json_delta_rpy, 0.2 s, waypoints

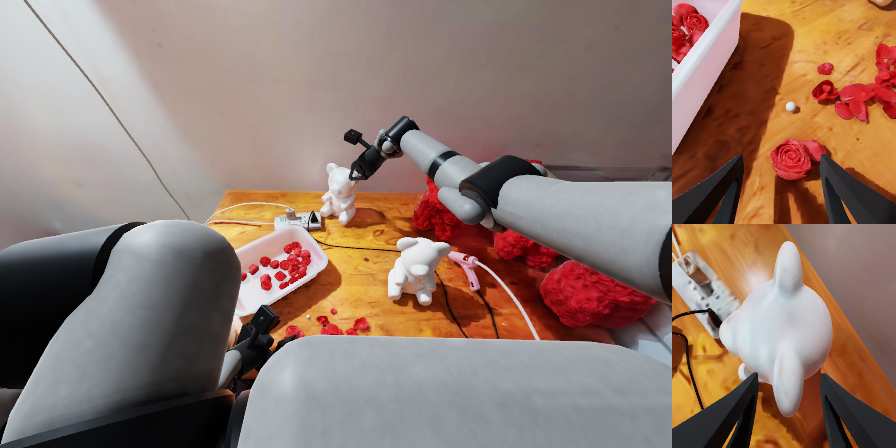R 707 8 195, 31 51 -80, 86 -51 1, 44. L 254 188 44, 65 -50 -57, -61 -79 0, 53. Base. Camera 64 61 621, 69 1 -72, 2 -100 1

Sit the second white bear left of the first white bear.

{"right": {"position": {"x": 0.2, "y": -0.7, "z": 0.1}, "grip": 0.42}, "left": {"position": {"x": 0.2, "y": 0.0, "z": 0.2}, "grip": 0.60}}
